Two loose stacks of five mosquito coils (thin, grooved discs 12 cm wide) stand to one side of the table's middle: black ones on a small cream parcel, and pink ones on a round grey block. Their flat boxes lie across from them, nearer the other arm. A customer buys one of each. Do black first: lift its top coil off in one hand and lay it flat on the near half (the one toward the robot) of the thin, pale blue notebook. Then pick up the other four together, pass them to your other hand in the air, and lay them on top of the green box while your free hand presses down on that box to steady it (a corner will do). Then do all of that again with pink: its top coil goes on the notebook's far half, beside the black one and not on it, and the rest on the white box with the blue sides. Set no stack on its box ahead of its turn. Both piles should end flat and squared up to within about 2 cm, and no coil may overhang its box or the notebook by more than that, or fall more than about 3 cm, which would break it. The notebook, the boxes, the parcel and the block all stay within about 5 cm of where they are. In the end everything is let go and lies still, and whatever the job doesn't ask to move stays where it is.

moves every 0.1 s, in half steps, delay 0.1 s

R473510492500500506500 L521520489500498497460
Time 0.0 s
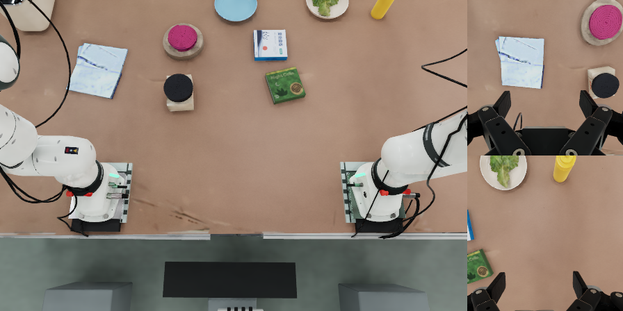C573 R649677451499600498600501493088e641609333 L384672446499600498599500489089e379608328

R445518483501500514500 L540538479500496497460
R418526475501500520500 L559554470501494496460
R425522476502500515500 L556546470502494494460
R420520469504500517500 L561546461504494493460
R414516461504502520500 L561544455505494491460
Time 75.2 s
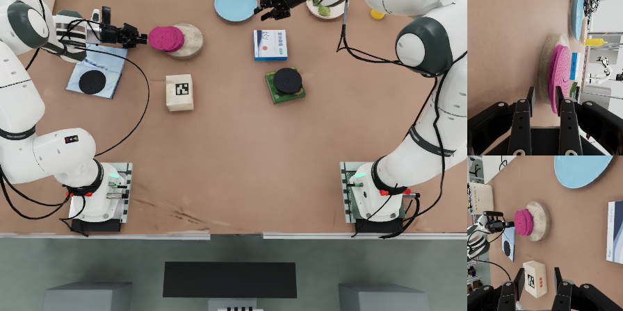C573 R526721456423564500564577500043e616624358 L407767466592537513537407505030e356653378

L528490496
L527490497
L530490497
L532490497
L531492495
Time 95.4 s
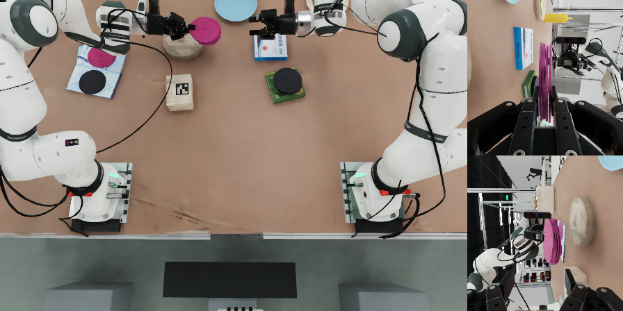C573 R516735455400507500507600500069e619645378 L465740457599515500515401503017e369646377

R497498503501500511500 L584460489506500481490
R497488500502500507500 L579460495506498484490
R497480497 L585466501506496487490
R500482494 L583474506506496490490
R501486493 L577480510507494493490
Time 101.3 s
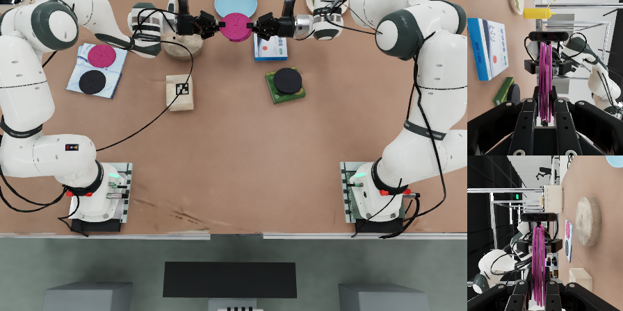C573 R516736456400500499500600500018e620649381 L494734455600505501505400500017e381650380

L504504498
L504504498
R499496501 L503504500
R499496501 L503502500
R499496501
R499496501
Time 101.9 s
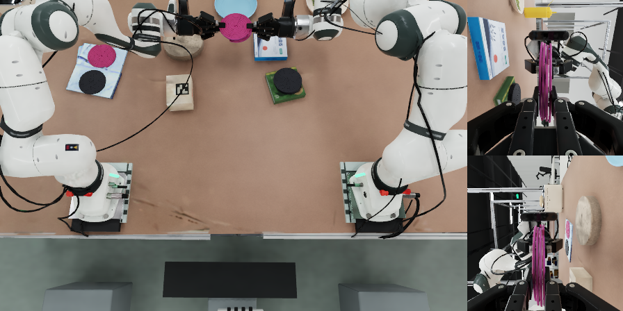C573 R516736455400500499500600500018e620650381 L494735455600505500505400500017e381650380

R499496501
R499496501
R499496501
R499496501
R499496501
R499496501
R499496501 L503500500499500501514
L503500500499500501511
L503502500499500501511
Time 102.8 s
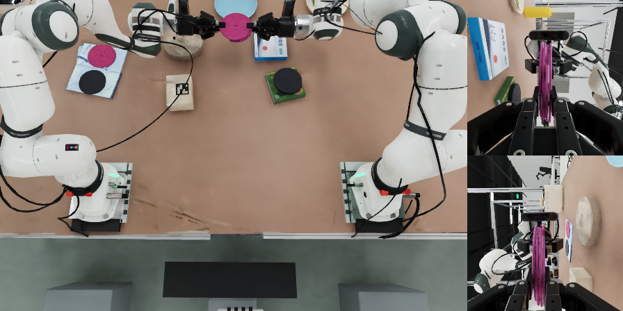C573 R516736456400500499500600500018e620650381 L494735455600505500505400500021e381651380

hold
R507508501 L498498506
R507508501 L493498507
R507508501 L493498507
R507508501 L493498507
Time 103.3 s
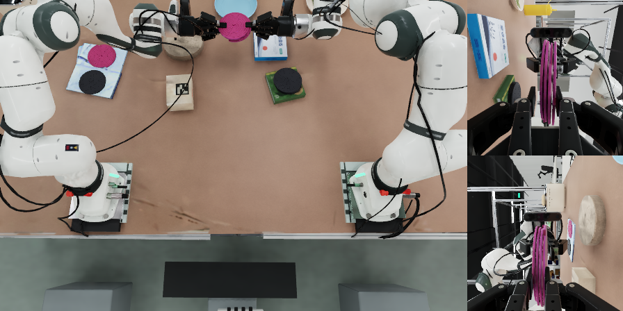C573 R515734455400499498499600500017e620650381 L495735454600505499505400500028e381651380

R507508501 L493498507
R507508501 L495496506
R507506501 L496496504
R506506500 L469496502
R506506500 L445496499
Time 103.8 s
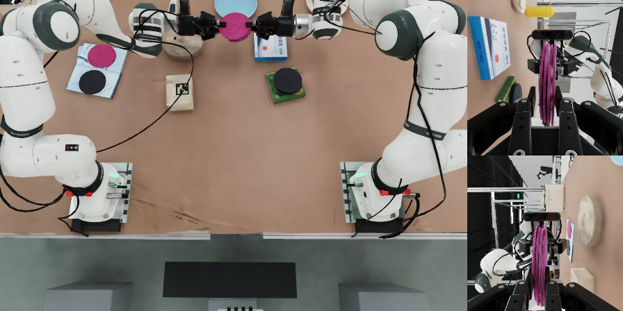C573 R515735456400500499500600500017e620650381 L495736455600506500506400500028e381651380

R524504500 L446510495499496513500
R543502500 L457520486499496526500
R568502502 L481526473498496533500
R589500502 L501528463498498538500
R602500497 L515528459497498540500
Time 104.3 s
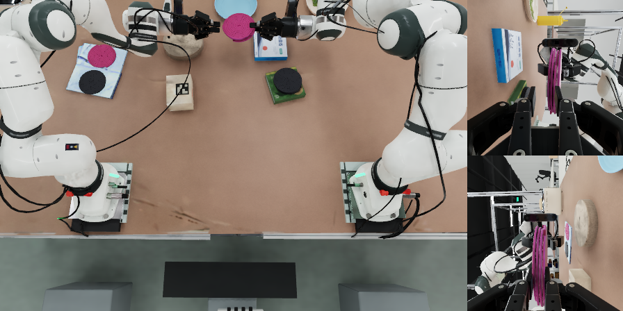C573 R521737457400500501500600498017e622650382 L489740459599515505515401502028e380649379

R582498490506496500490 L512520462499500531500
R573510493505494491490 L511522467499500531500
R565522496506492484490 L507526468498500533500
R568532502506490478490 L507530471498498536500
R552526501504492480490 L504522471499498528500
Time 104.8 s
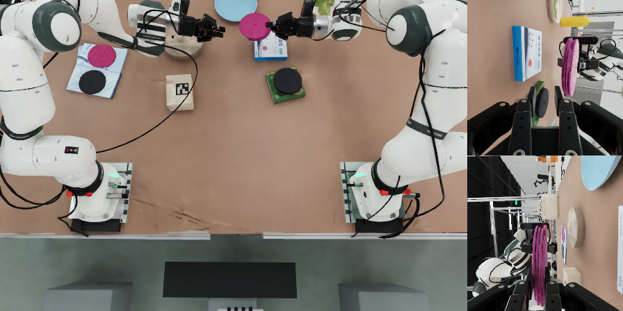C573 R537741460400502503502600498017e628649383 L493745456594534507534406504028e387644376

R553532512503492479490 L507520471499498528500
R555540519501494477490 L508520473498498533500
R560548526501492474490 L510524474498498536500
R548540524502492480490 L508516475498498530500
R540542522502492483490 L530520476498500520500
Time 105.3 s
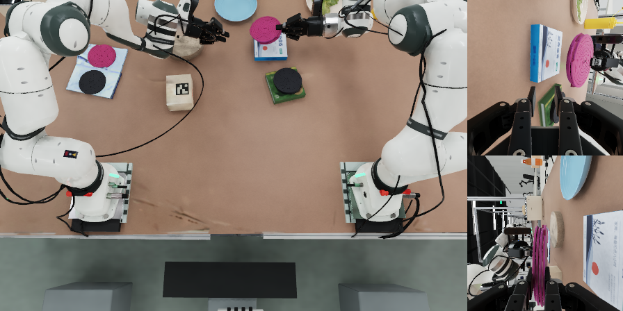C573 R549748464401516503516599499017e630649383 L497750454585552509552415506028e394642373

R532548521502492483490 L547528477499500513500
R521546516499492486490 L544530483500502508500
R511540512501492490490 L559534488
R503534508500492494490 L573538493
R500530506500492494490 L566536497
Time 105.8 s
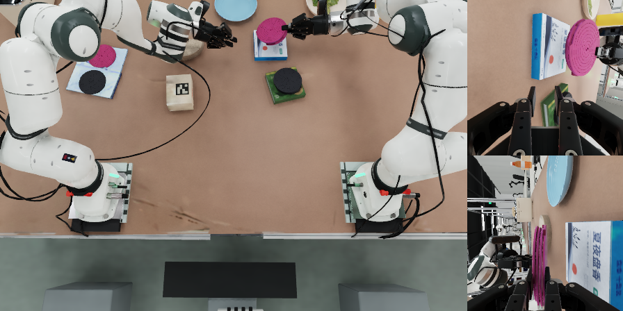C573 R554752467402521503521598499017e631650384 L505753451582557509556418507028e401643372

R499528504501492496490 L576538498
R499526504501492496490 L584538499
R497524503501492496490 L572534500
R497526503501492496490 L578534500
R497526503501492496490 L579536501
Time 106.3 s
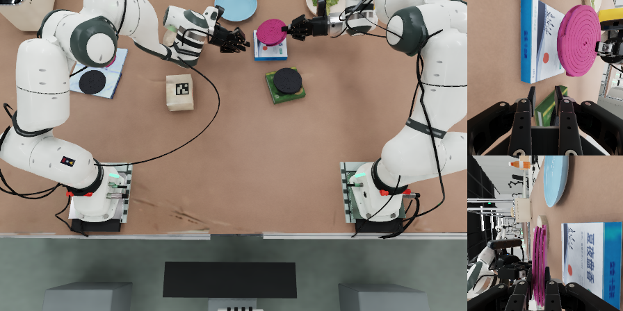C573 R554754467402521503521598499017e630652385 L519758449582557509557418507028e408651373

R496526502501492496490 L571532501
R496526502501492496490 L562538502
R494528500501492496490 L551542503
R496526502501492496490 L533536505
R493526502504492496490 L522536506
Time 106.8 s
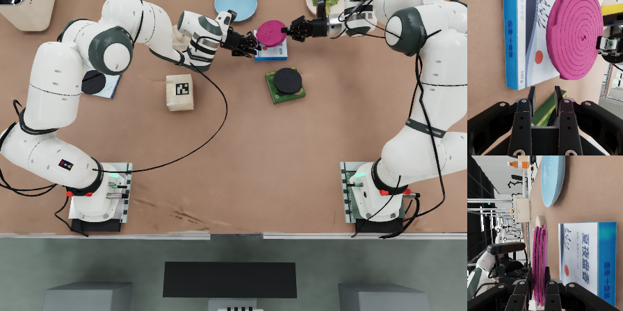C573 R554756467402521503521598498017e630653385 L530762448582557509557418507028e415659374

R493528502504492496490 L512536505
R493526502504492496490 L507528504
R492530500504492496490 L506526502
R492534500504492496490 L506524500
R492536500504492496490 L507522498
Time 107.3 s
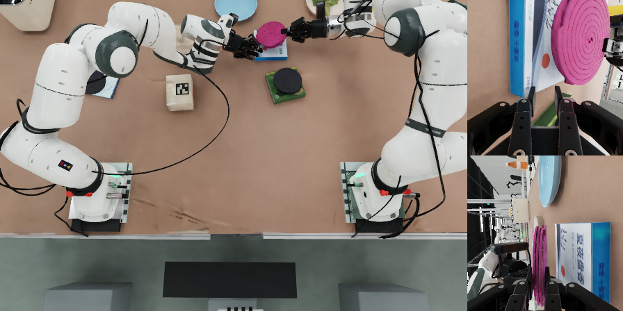C573 R554758467402522503522598498017e630654386 L531767449582557509556418508028e417663374

R492538500505492497490 L507520498
R492538500505490497490 L507518495
R492538500505490497490 L505518494
R492532500505490497490 L505518494
R492526500505490497490 L505518494
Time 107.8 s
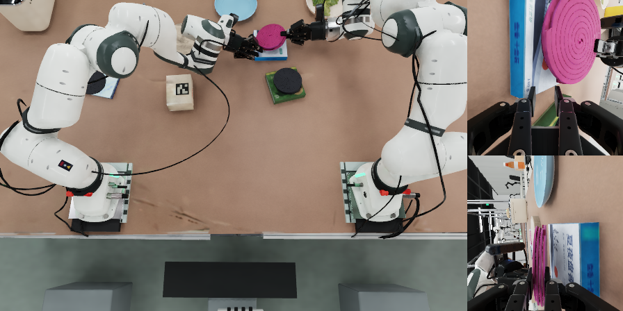C573 R554762468403522503522597497017e630657387 L532767450582557509556418508028e417664374

R491520498505490497490 L505518494
R491516498505490497490 L502518494
R491514498505490497490 L502518494
R493514496505490497490 L500518494
R491512498504492498490 L497518495
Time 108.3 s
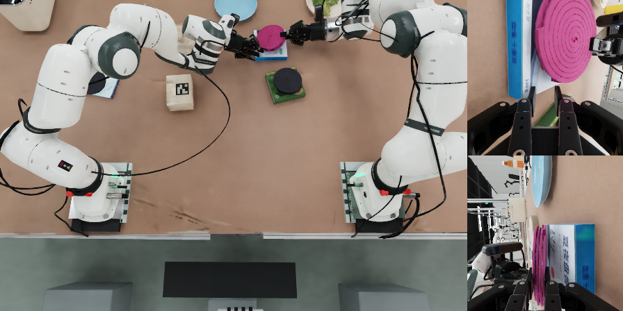C573 R554764468403523501523597498017e630659387 L533767450582557509556418507028e418664374

R493510499 L494516495
R497506497 L494516495
R500504497 L493516496
R501504496 L493516496
R503502497 L493516496
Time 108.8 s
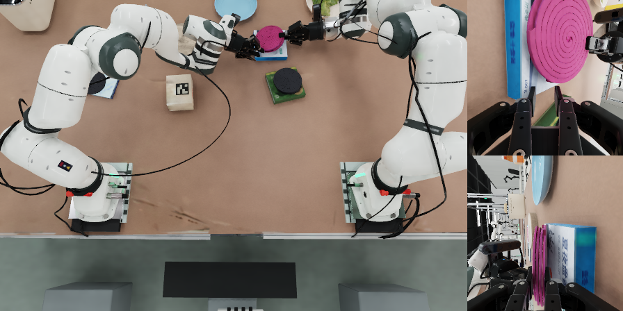C573 R553764468403523499523597500017e629660388 L533767450582557509556418506028e418665374

R503502497 L491516495
R503502497 L491516495
R503502497 L491516495
R503502497 L491516495
R503502497 L491516495
R503502497 L491516495
R503502497 L491516495
R503502497500502500527 L491516495
R503502497500502500527 L491516495
R503502497500502500527 L491516495
R503500500500502500517 L491516495
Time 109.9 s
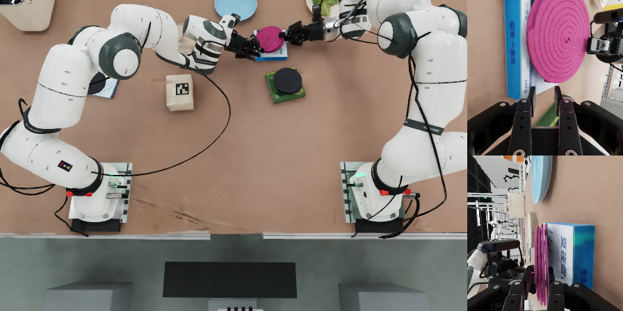C573 R553765467403523499523597500033e629661388 L533767450582557509556418506028e418665374

R502494504 L491516495
R503496505 L491516495
R503496505 L491516495
R503496505 L491516495
R503496505 L491516495
R502496504 L491516495
R502496504 L491516495
R500496503 L491516495
R530496502 L491516495
R560496502 L491516495
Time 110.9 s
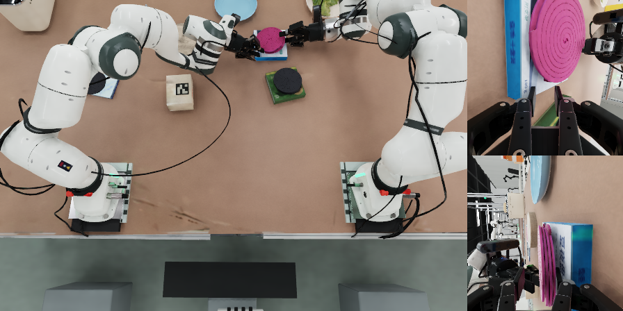C573 R553765467403523499523597500043e630661388 L533767450582557509556418506028e418665374

R559496499 L491516495
R578494494 L491516495
R584492487 L491516495
R561486482500492503500 L491516495
R548458482500492503500 L491516495
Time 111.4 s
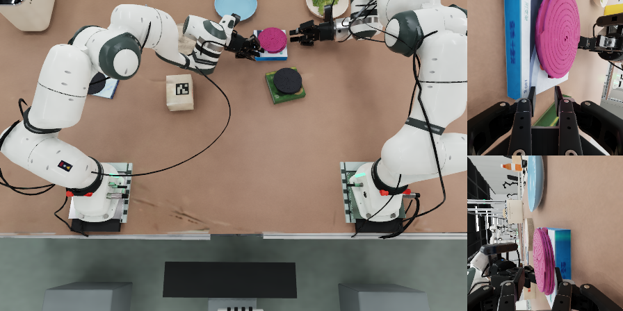C573 R568766470403524503524597499043e635659388 L533767450582557509556418506028e418665374

R537434479500492503500 L491516495
R536414478500490500500 L491516495
R524426476500490500500 L491516495
R516416476497492500500 L491516495
R507410474494494500500 L491516495
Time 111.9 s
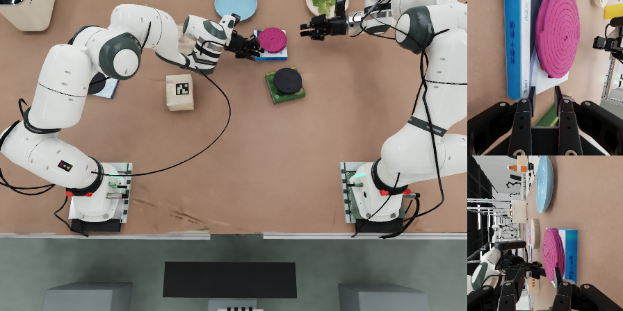C573 R575757471403523503524597502043e639654386 L533767450582557509556418506028e418665374

R501402474493494502500 L491516495
R499418475492492500500 L491516495
R499442475493492499500 L491516495
R500468476494492500500 L491516495
R499488477494494500500 L486504495
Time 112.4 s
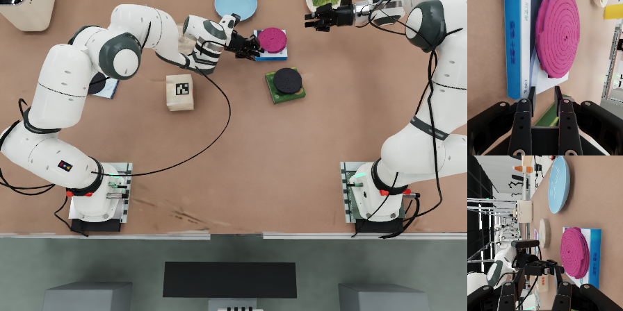C573 R576743470403524503524597502043e639645381 L533767450582557509556418506028e418665374

R497498479493494502500 L478494494
R496498480493494502500 L470466495
R495494485494494500500 L460440494
R497494489494494500500 L454424494
R498494493 L454410491
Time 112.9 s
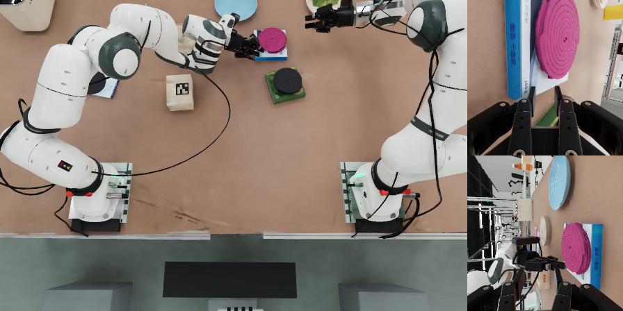C573 R576743468403523501523597501043e639644381 L532766450582557510556418506028e418664374

R499494499 L457406486
R500496503 L462414480
R499498504 L466426475494502500500
R499498504 L469436475493502499500
R497500503 L470444476493502499500
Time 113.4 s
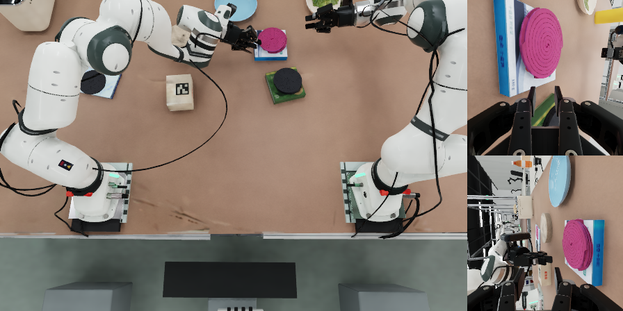C573 R576742467403523500523597500043e639644381 L529755452581557511557418504028e415655372

L472448478493502499500
R497504500 L473450479493502499500
R497504500 L475448477493502499500
R499504501 L475448477493502499500
L475454477493502499500
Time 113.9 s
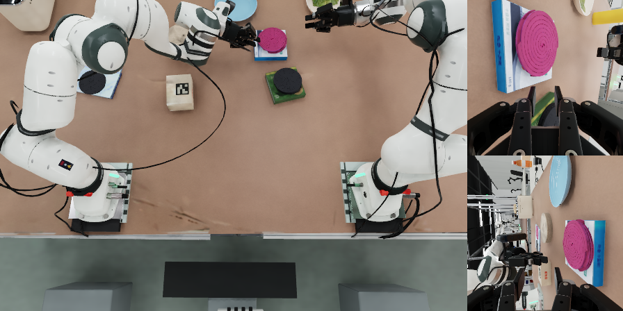C573 R575742467403523499523597500043e639644381 L528752452581557512557418504028e414652371

L476460479493504499500
L477464477491504498500
L479466479491502498500
L479468479491502498500
L480466480493502499500
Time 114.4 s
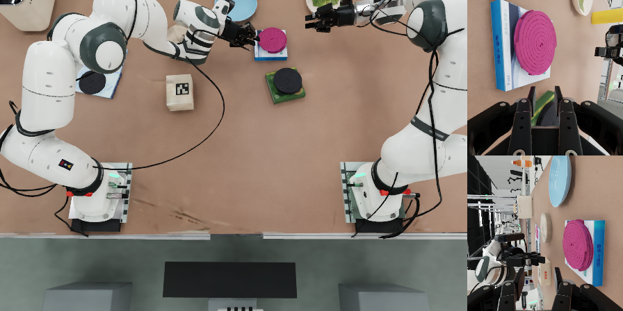C573 R575742467403523499523597500043e639644381 L527751451581557511557418505028e413651371

L482468481496502499500
L486476482
L491488484
L498500487
L504506493
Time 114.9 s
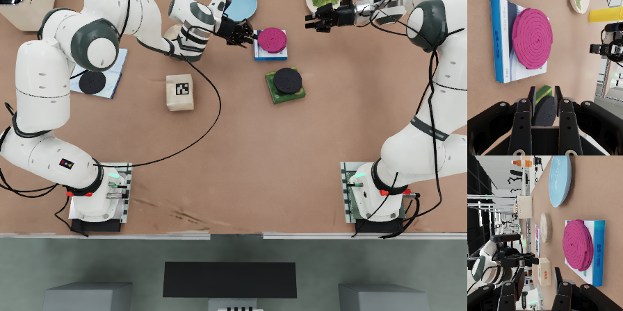C573 R575742467403523499523597500043e639644381 L524746450581558509557418506028e411646369

L507506498
L506504505
L505502510
L505502510
L505502510
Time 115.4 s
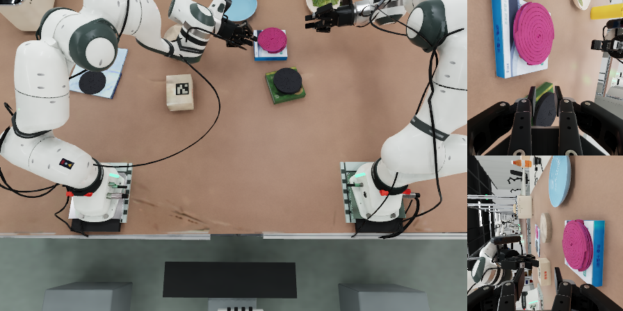C573 R575742468403523499523597500043e639644381 L524746448581558508557418506028e410646369

L506502508
L506502508
L506502508
L505502510
L505500510
L503500508
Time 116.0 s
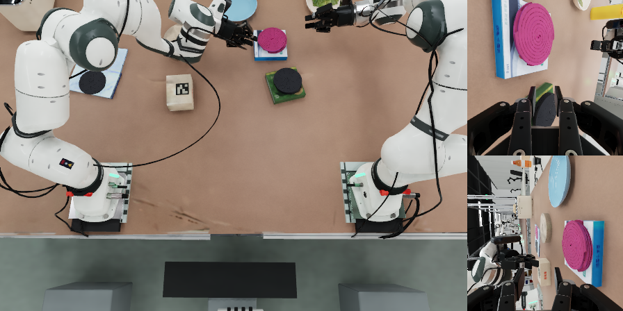C573 R575742468403523499523597500043e639644381 L524747448581557508557418507028e410646369

L503500505
hold
hold
hold
hold
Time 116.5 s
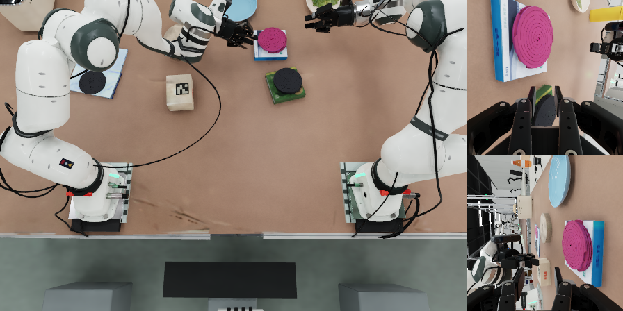C573 R575742468403523499523597500043e639644381 L525747449582557509557418506028e411647370

hold
hold
hold
hold
hold
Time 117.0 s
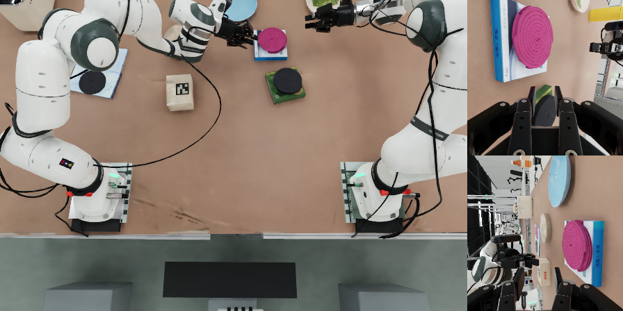C573 R575742468403523499523597500043e639644381 L525747449582557509557418506028e411647370

hold
hold
hold
hold
hold
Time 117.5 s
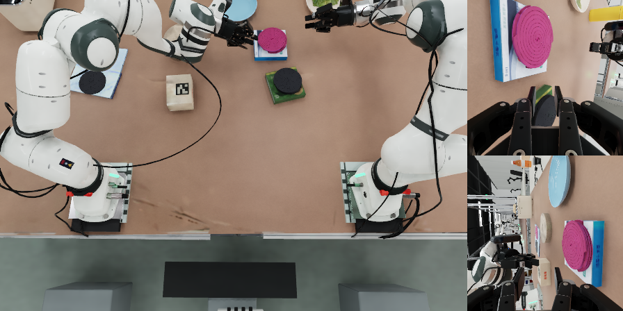C573 R575742468403523499523597500043e639644381 L525747449582557509557418506028e411647370

done
